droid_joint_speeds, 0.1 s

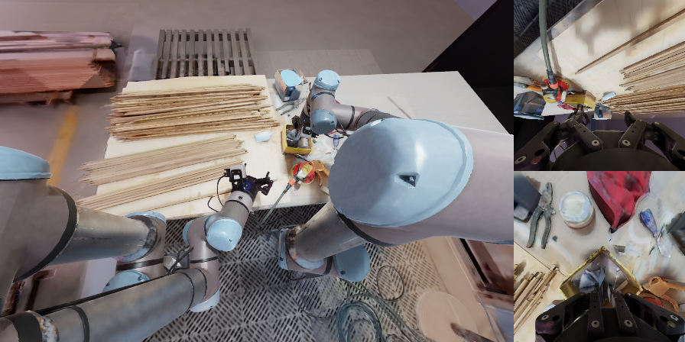R joints 74 -77 115 -129 -90 217, 522 -315 77, 0 0 -100, -79 -61 0, 20. L joints 0 -83 152 -197 -41 -43, 336 -74 157, 76 -41 -50, 47 88 0, 87. Camera 92 -5 751, 37 -11 -92, -13 -99 6

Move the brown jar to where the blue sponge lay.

[-0.06, 0.10, -0.31, 0.20, 0.00, -0.98, 0.31, 0.00, 0.00, 0.00, 0.00, 0.00, 0.00, 0.00]
